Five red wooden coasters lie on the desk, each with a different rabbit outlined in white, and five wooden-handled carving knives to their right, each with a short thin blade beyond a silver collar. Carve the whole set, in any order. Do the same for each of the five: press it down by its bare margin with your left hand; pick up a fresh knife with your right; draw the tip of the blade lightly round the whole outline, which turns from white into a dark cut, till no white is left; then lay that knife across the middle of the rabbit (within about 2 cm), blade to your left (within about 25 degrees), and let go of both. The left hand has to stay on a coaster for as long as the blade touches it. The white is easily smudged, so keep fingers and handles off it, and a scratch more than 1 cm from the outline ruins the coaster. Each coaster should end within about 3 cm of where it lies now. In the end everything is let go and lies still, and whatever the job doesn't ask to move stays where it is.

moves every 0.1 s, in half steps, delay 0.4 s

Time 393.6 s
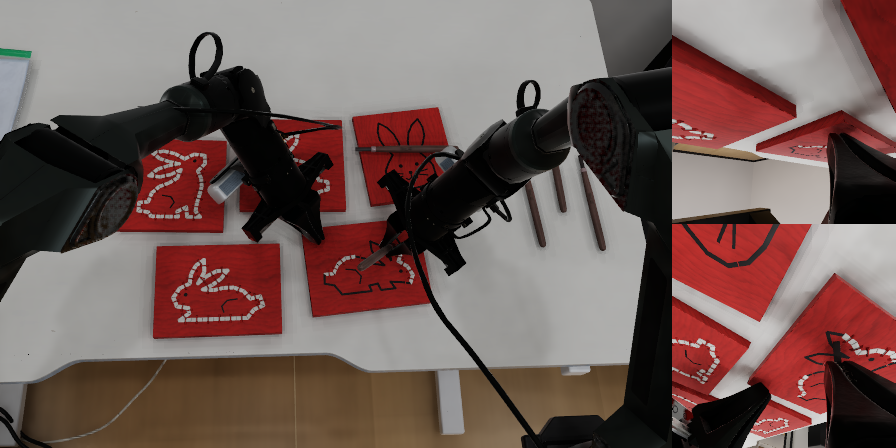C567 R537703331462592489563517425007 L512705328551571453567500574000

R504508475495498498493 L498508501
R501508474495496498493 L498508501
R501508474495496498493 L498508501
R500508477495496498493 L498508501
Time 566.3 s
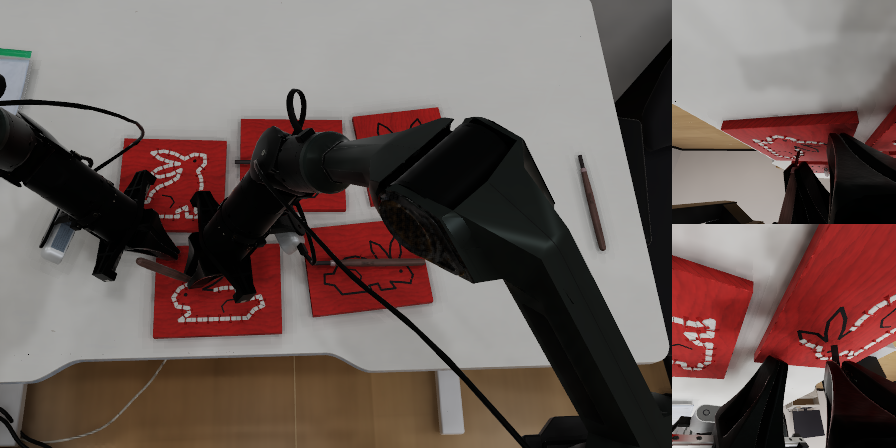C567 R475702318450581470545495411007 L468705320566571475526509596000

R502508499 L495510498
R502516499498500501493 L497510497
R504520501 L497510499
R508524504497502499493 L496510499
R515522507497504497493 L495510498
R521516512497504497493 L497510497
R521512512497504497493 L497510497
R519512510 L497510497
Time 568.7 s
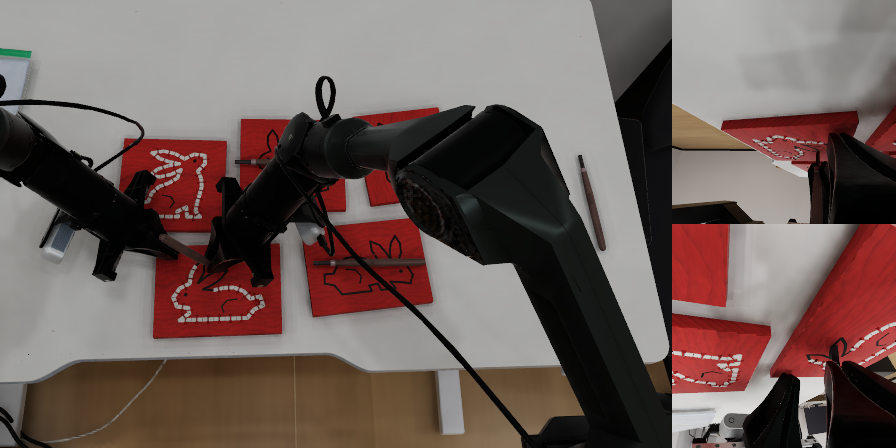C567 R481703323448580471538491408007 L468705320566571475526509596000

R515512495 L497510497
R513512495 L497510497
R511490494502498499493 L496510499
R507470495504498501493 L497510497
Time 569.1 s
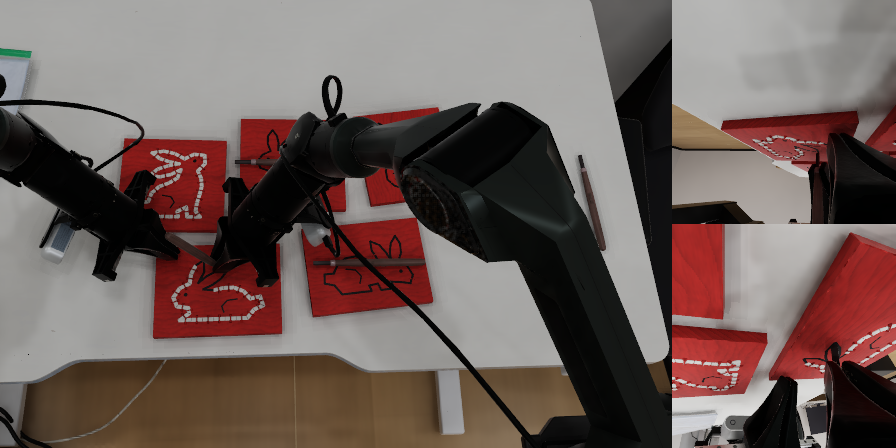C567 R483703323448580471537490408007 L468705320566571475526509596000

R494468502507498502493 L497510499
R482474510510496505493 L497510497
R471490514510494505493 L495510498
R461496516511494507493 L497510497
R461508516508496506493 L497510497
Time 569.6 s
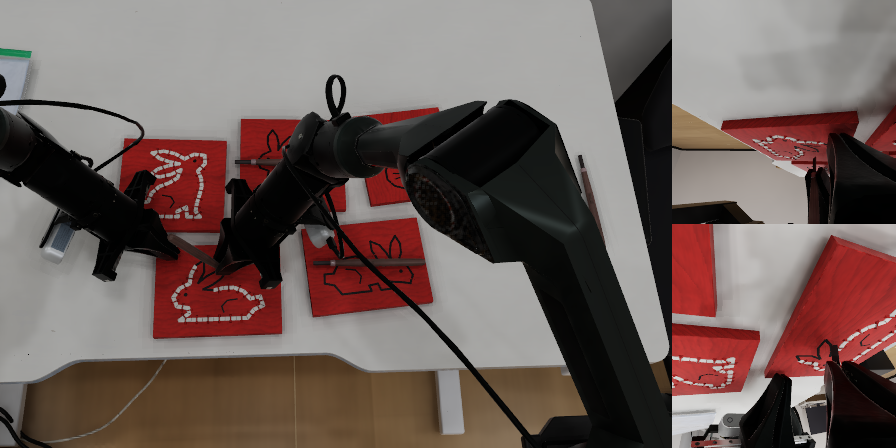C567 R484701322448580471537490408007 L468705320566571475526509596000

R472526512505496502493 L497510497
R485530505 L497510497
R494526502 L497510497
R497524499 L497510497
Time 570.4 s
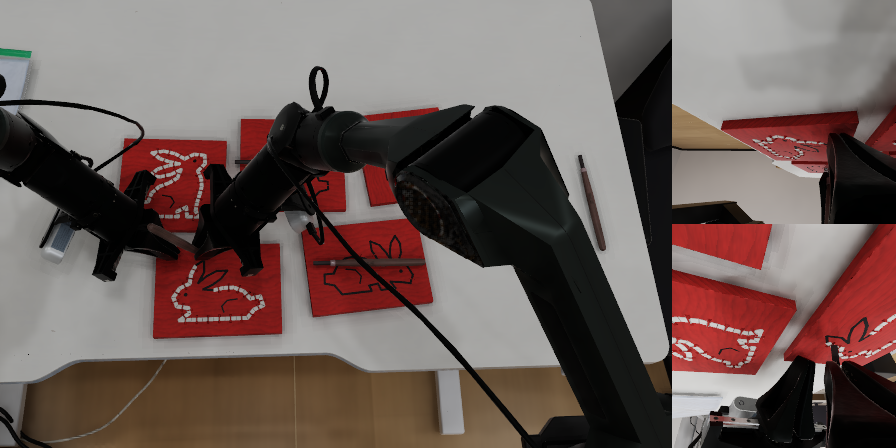C567 R477700326446580474540497408007 L468705320566571475526509596000

R488510477499494498493 L495510498
R487510475499494498493 L495510498
R488510477500494500493 L497510497
R493512479499494498493 L497510497
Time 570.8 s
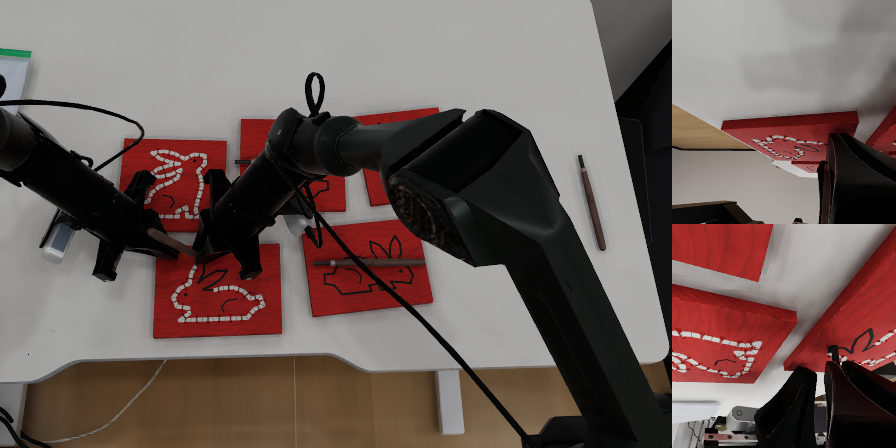C567 R477703326446580473540496409007 L468705320566571475526509596000

R495512479 L497510497
R495512479499496498493 L495510498
R496512476499494498493 L495510498
R498512482 L497510497
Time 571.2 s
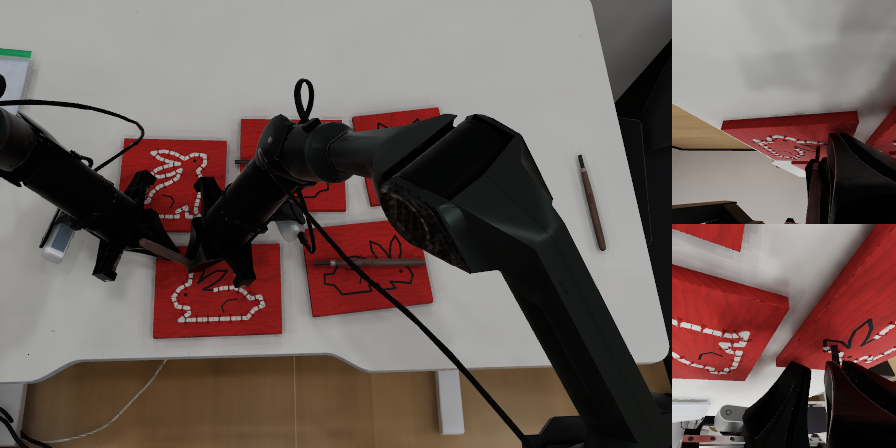C567 R475703323447580471543496410007 L468705320566571475526509596000

R502512487 L497510497
R503512490 L495510498
R502510495 L497510497
R500496500502500499493 L497510497
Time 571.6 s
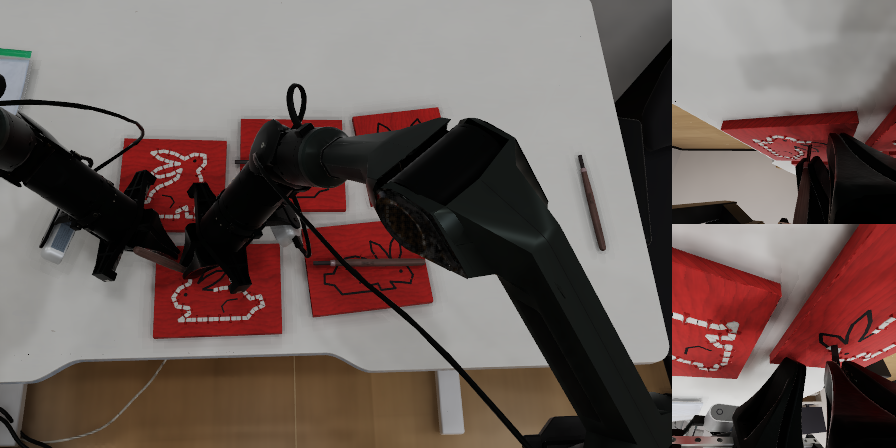C567 R473703321448580470545496411007 L468705320566571475526509596000

R498482507503500503493 L495510498
R498486507 L495510498
R498494505 L497510497
L497510499
L497510497
L495510498
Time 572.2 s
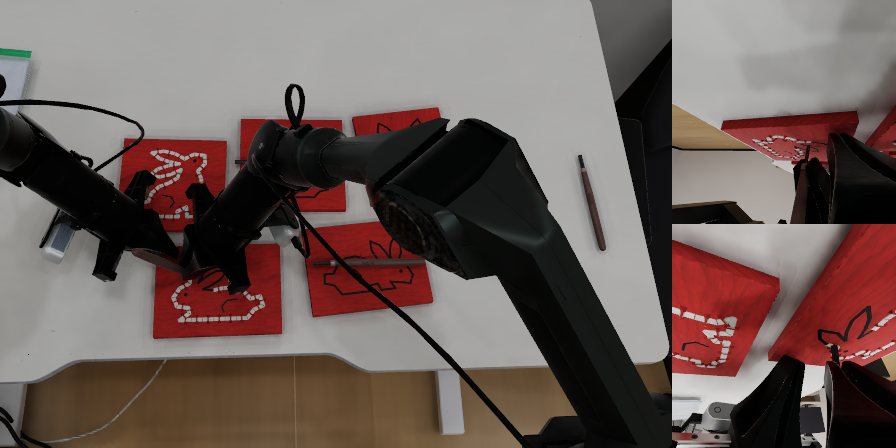C567 R473702321448580470545497411007 L468705320566571475526509596000

L495510498
L497510497
L497510497
L495510498
L497510497
L497510497
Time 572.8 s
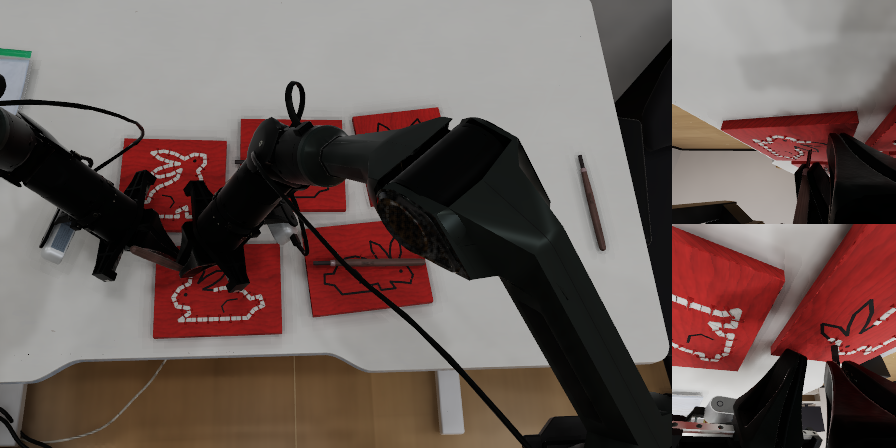C567 R473701321447580471545497411007 L468705320566571475526509596000

L497510497
L495510498
L495510498
L497510497
R501510497499500498493 L497510499
R503518497499500496493 L497510497
R504522492 L497510497
R504520492498500494493 L495510498
R504514486498498494493 L497510497
R505514477496498495493 L497510497
R505514473496496495493 L495510498
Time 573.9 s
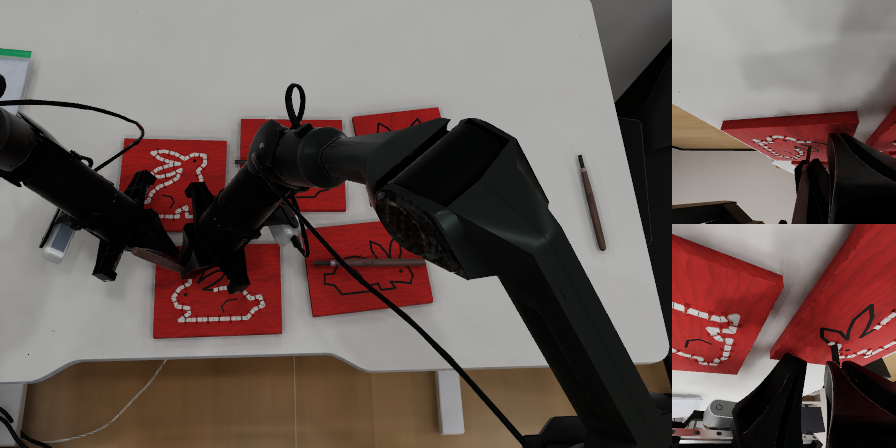C567 R473703321447580471545497411007 L468705320566571475526509596000

R504514469496494495493 L497510497
R506514468496494495493 L497510497
R506514470496494495493 L495510498
R507512476496496495493 L497510497
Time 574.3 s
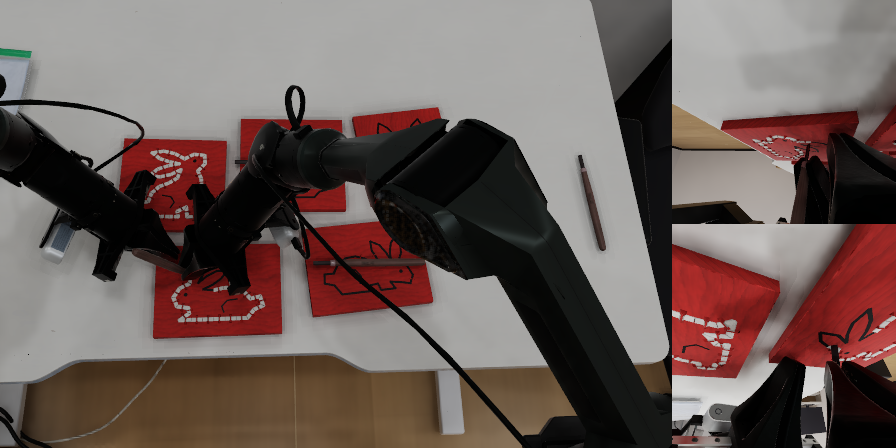C567 R473703321448580471544496411007 L468705320566571475526509596000

R505510479496496495493 L497510497
R503496484497496497493 L497510497
R500482487500496500493 L496510499
R500486487 L496510499
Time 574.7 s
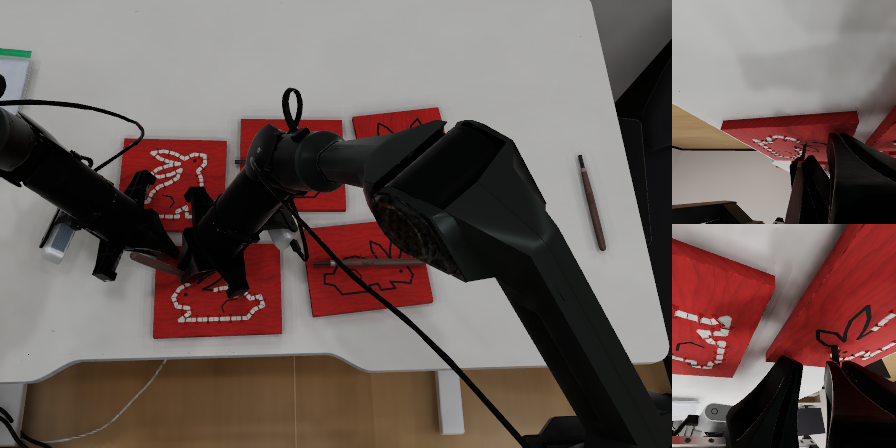C567 R473703320448580471545497411007 L468705320566571475526509596000

R499492492 L497510497
R497500497 L497510497
R497508497499498498493 L497510497
R495510493 L497510497
R495514491 L495510498
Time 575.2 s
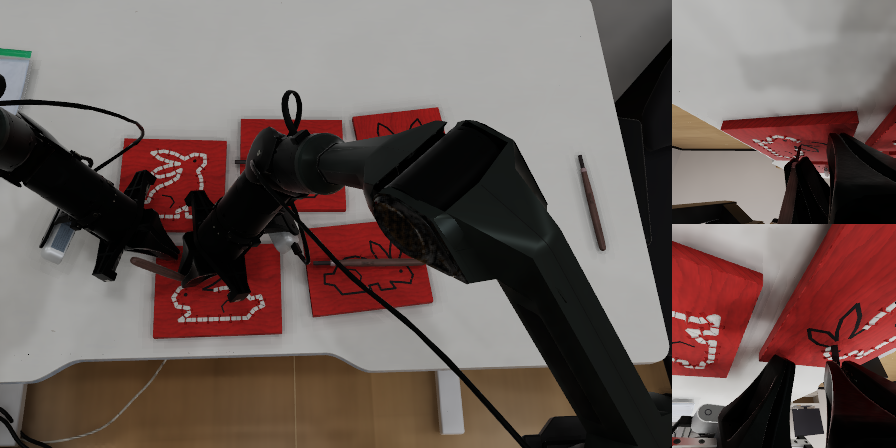C567 R473703318449580470546496411007 L468705320566571475526509596000

R491512486499494498493 L497510497
R489510481499494498493 L497510497
R488510479499494498493 L495510498
R488510479499494498493 L497510497
R488510479499494498493 L497510497
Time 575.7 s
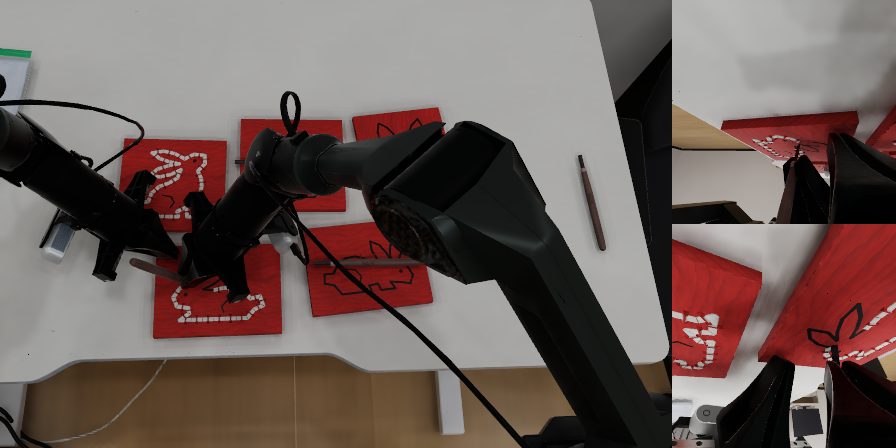C567 R473703318449580470546496411007 L468705320566571475526509596000

R490512478499494498493 L497510497
R492512477499494498493 L497510497
R494512477499494498493 L497510497
R496512476497494497493 L496510499
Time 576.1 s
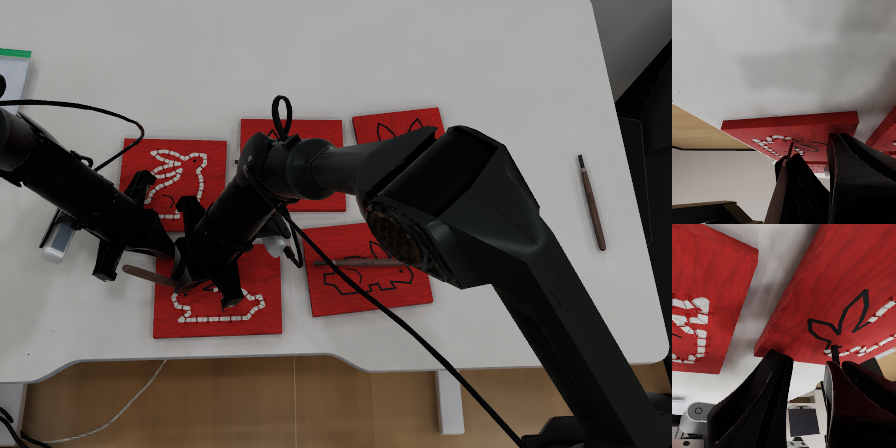C567 R471703316449580469548497412007 L468705320566571475526509596000

R495512474497494497493 L497510497
R496512476497494497493 L497510497
R497512480497494497493 L497510497
R499510485 L497510497
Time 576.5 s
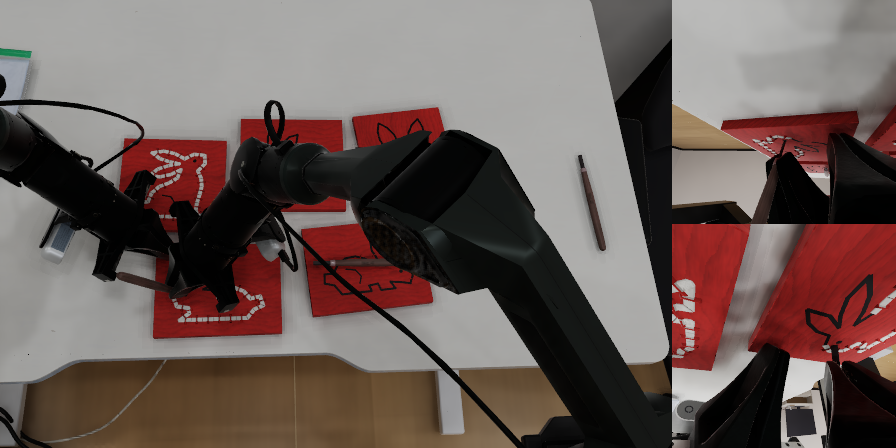C567 R470703315449580468550497413007 L468705320566571475526509596000

R500510489497496499493 L495510498
R498494494500498500493 L495510498
R496482499503498501493 L497510497
R497486499 L497510497
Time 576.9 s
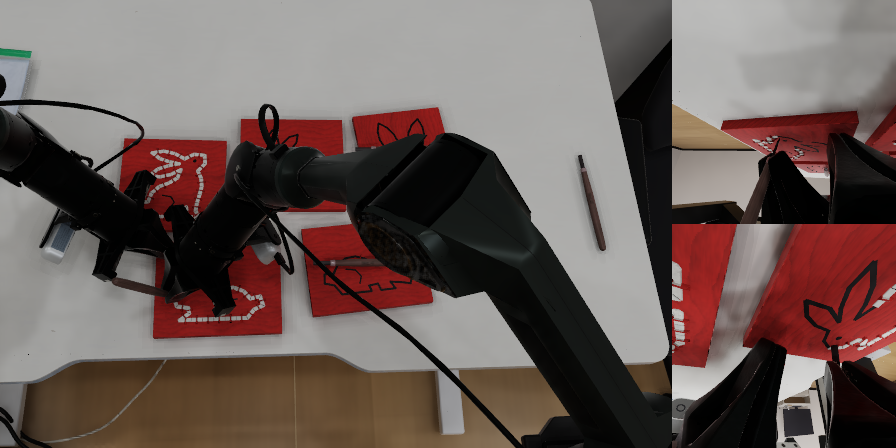C567 R468703313450580468551497414007 L468705320566571475526509596000

R497492499 L497510497
R498500501 L495510498
R497510499499498498493 L497510497
R499512496 L497510497
R502516493 L497510497
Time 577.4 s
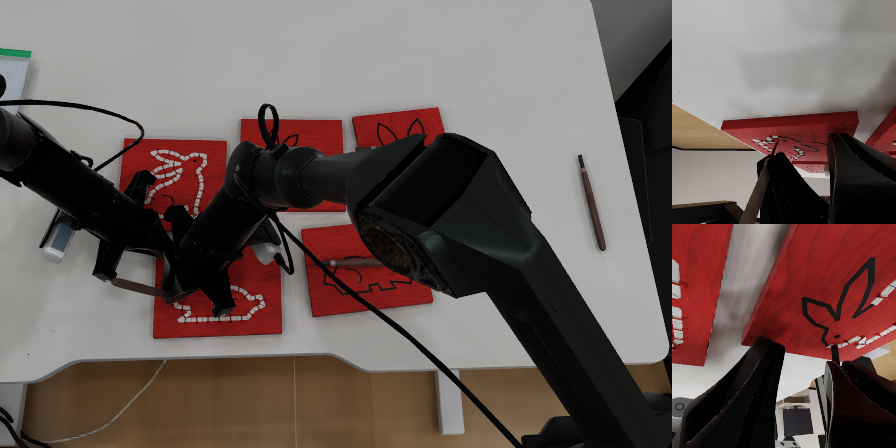C567 R468703313450580467551497414007 L468705320566571475526509596000

R507514485497496497493 L497510497
R511514477496496495493 L497510497
R512514473495496493493 L497510497
R515514469494496494493 L497510497
R515514469494496494493 L497510497
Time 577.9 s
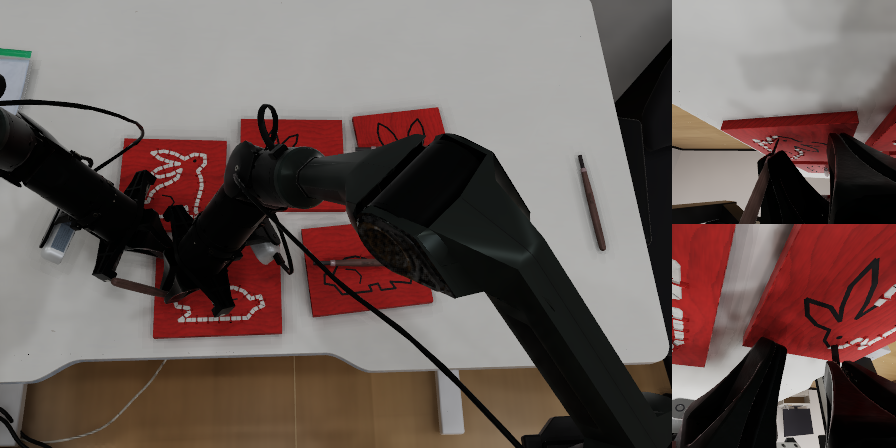C567 R468703313450580467551497414007 L468705320566571475526509596000

R513514472495496493493 L496510499
R511514477496496495493 L496510499
R510512480496496495493 L497510497
R508496487499496496493 L497510497
R506482492499498498493 L497510497
R506486492 L497510497
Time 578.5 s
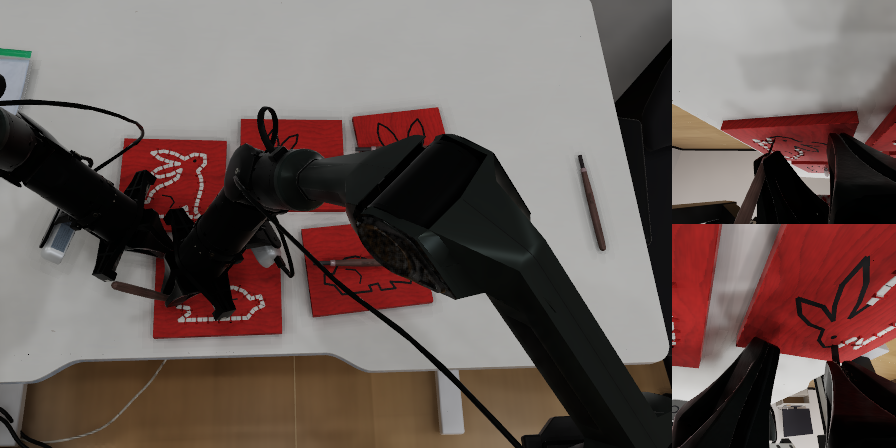C567 R469703312450580467551496414007 L468705320566571475526509596000

R501490496 L495510498
R499492496 L495510498
R499494496 L497510497
R497494499 L497510497
R497492499 L497510497
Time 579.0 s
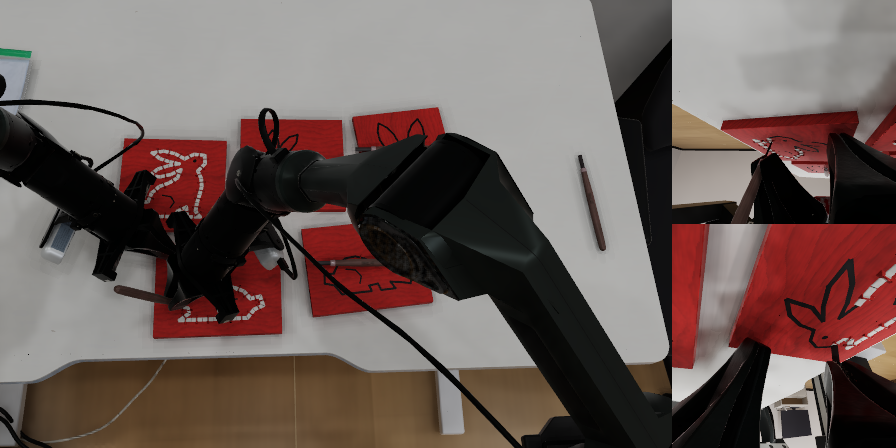C567 R470703311451580466552496414007 L468705320566571475526509596000

R497492499 L495510498
R497492499 L497510497
R497492499 L497510497
R497494499 L497510497
R497494499 L497510497
R499496498 L497510497
L495510498
L495510498
L497510497
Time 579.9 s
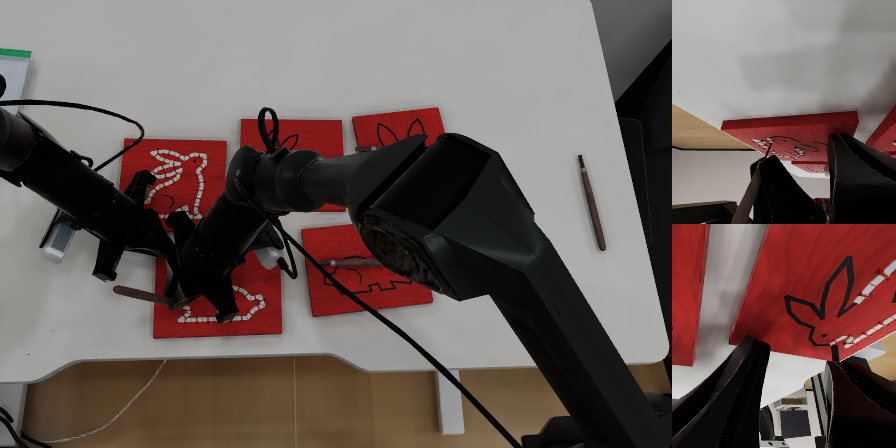C567 R470702311451581466552496415007 L468705320566571475526509596000

L497510497
R497508499 L495510498
R497516499 L495510498
R502520499497500499493 L497510497
R506522498 L497510497
R512520498497502497493 L495510498
R518518498496504495493 L495510498
R520516497496504495493 L497510497
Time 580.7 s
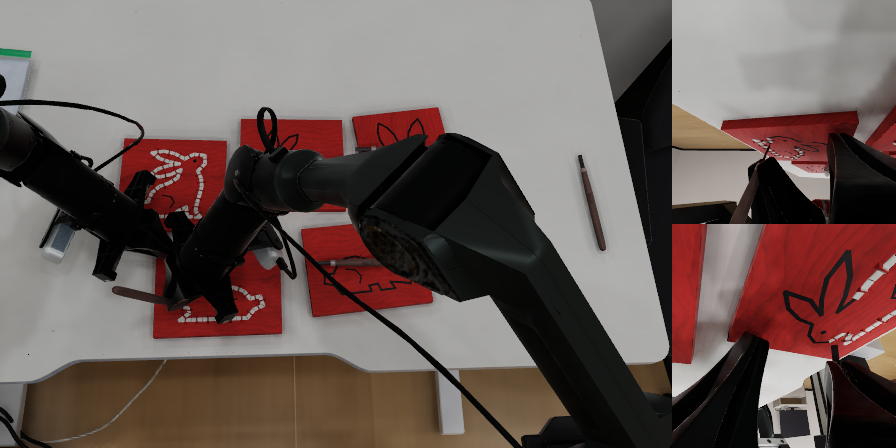C567 R469702311451580466552496415007 L468705320566571475526509596000

R520514497496504495493 L497510497
R522514496496504495493 L497510497
R525514498496504495493 L495510498
R521514499496502495493 L497510497
